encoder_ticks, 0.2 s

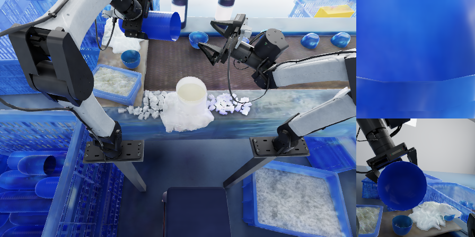R joints 34 79 30 63 -29 -3, 279 -24 282, 44 88 20, 87 -47 16, 97. L joints -15 87 90 -58 13 -88, 359 175 261, 48 -36 -80, 78 -24 57, 86. Camera -245 108 665, 49 -5 -87, -4 -100 3
2432,2949,2385,2764,1722,2013,97,1878,3035,3068,1386,2193,1043,86

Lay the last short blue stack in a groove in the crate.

2396,2858,2347,2706,1671,2035,98,1954,2984,3010,1330,2239,1127,72
